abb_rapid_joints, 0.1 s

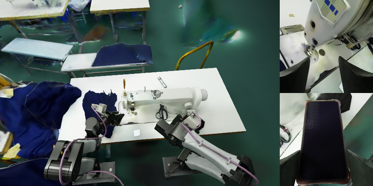R joints 44 53 40 -78 51 98, 159 -249 140, 53 -57 -63, -77 -63 -8, 79. L joints -9 80 8 65 31 -23, 293 100 121, 75 -65 -10, -55 -70 45, 51. Camera -97 -8 949, 54 -3 -84, -8 -100 -2
T_ROB_R: MoveAbsJ [44.4,53.4,40.4,-78.5,51.1,97.7], vmax, fine, tool0;
T_ROB_R: g_MoveTo 79.0;
T_ROB_L: MoveAbsJ [-9.3,79.9,8.1,65.1,31.4,-23.3], vmax, fine, tool0;
T_ROB_L: g_MoveTo 50.9;

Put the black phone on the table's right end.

T_ROB_R: MoveAbsJ [31.4,49.3,33.9,-71.8,56.4,85.0], vmax, fine, tool0;
T_ROB_R: g_MoveTo 37.7;
T_ROB_L: MoveAbsJ [-17.1,74.6,3.5,65.8,15.3,-33.3], vmax, fine, tool0;
T_ROB_L: g_MoveTo 50.0;
